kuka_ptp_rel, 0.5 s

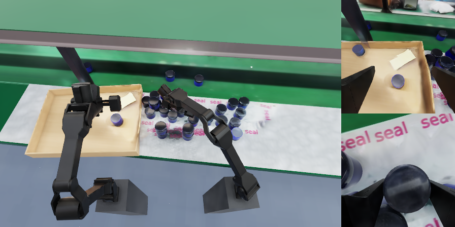R joints 39 140 121 -62 22 63, 436 -38 39, 34 -20 -92, -44 -90 4, 54. L joints 0 69 73 -45 -1 0, 346 311 290, 76 2 -65, 3 -100 -1, 86. Camera -110 16 959, 49 0 -87, -2 -100 -2

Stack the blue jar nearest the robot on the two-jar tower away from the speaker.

R: PTP_REL {A1 -0.02, A2 -0.72, A3 4.87, A4 -5.24, A5 -0.07, A6 -0.60}
R: GRIP(43.6)
